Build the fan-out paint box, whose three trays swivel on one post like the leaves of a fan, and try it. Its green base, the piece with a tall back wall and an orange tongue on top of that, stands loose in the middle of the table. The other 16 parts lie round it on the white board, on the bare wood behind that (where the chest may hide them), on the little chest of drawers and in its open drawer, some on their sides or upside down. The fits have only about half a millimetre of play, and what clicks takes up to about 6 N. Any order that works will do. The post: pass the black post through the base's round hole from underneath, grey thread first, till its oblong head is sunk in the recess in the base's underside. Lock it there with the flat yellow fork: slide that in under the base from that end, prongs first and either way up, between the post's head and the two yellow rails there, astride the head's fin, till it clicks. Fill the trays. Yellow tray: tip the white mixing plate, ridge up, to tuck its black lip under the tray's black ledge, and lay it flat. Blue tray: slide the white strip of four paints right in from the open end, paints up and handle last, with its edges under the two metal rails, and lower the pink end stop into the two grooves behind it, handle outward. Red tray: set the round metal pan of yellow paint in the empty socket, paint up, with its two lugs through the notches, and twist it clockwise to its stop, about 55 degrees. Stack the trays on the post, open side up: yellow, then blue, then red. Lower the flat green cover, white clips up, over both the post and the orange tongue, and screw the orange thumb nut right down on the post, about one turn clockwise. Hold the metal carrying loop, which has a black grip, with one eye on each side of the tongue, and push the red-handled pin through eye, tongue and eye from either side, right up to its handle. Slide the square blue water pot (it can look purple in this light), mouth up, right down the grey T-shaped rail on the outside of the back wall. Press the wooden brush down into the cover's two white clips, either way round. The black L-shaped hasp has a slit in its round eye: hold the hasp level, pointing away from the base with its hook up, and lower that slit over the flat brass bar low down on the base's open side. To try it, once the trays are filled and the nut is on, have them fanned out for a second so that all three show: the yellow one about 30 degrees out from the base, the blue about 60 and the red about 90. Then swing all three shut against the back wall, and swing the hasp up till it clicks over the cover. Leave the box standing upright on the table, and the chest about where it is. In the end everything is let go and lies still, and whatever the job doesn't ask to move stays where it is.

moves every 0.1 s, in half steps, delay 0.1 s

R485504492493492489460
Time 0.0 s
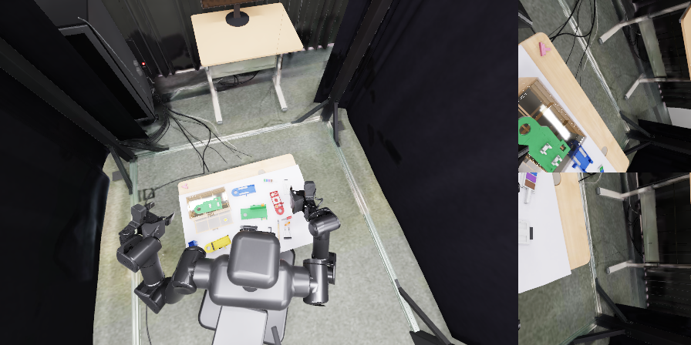C567 R561778346495555583600500506105e577776233 L391749308534557575591501458105e397765213

R467506485486484479460
R455502486484480474460
R455498488484478474465
R461502488482476474479e590440569
R467504487483476472488e579434572
